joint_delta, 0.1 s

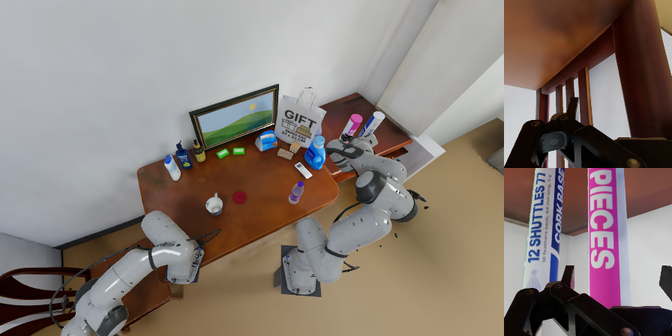R joints 111 -33 -130 -124 12 203 -38, 686 -604 254, 83 -19 -53, 23 97 0, 88. L joints 143 87 -2 -67 -76 129 139, -409 822 -249, 37 69 -62, -90 43 -7, 89. Camera -197 -36 1244, 52 2 -85, 7 -100 2

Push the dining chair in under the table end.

R500500500500500500500501 L474492486468501501509500
